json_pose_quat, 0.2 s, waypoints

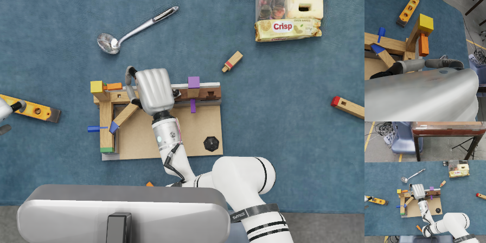R 465 97 193, 26 72 -64, 90 5 43, 0, tips 6 102 106, -9 108 141, -17 78 93, -35 75 87, -51 83 81. L 374 367 213, -1 -28 -96, 74 -64 18, 41, tips 0 87 125, 19 123 151, 18 81 75, 34 84 74, 51 87 68. Camera 226 -42 1136, 15 0 -99, 0 -100 0
{"right": {"position": [0.465, 0.097, 0.193], "rotation": [0.133, -0.558, -0.713, -0.404], "gripper": 0.000, "thumb": [0.006, 0.102, 0.106], "index": [-0.009, 0.108, 0.141], "middle": [-0.017, 0.078, 0.093], "ring": [-0.035, 0.075, 0.087], "little": [-0.051, 0.083, 0.081]}, "left": {"position": [0.374, 0.367, 0.213], "rotation": [0.129, 0.904, 0.403, -0.062], "gripper": 0.041, "thumb": [0.000, 0.087, 0.125], "index": [0.019, 0.123, 0.151], "middle": [0.018, 0.081, 0.075], "ring": [0.034, 0.084, 0.074], "little": [0.051, 0.087, 0.068]}}

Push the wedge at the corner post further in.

{"right": {"position": [0.464, 0.110, 0.193], "rotation": [0.136, -0.559, -0.713, -0.402]}, "left": {"position": [0.374, 0.366, 0.214], "rotation": [0.130, 0.904, 0.403, -0.063], "gripper": 0.043, "thumb": [-0.001, 0.087, 0.125], "index": [0.019, 0.122, 0.151], "middle": [0.018, 0.080, 0.075], "ring": [0.034, 0.084, 0.073]}}
